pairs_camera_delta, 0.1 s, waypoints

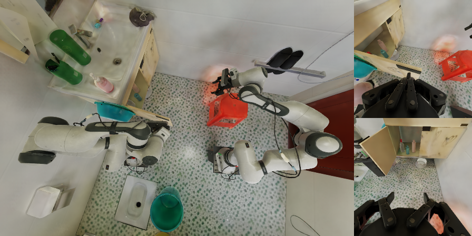R 286 -243 915, -61 5 79, 20 -96 21, 89. L -108 34 818, 5 -46 89, 100 3 -4, 0. Camera 1550, -3 -23 -97

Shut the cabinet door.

R: position x=-1 y=+0 z=+0 rotation rx=-0.3 ry=+0.0 rz=+0.0 | L: position x=-3 y=+10 z=+21 rotation rx=-0.3 ry=+0.1 rz=+0.2 grip=+1
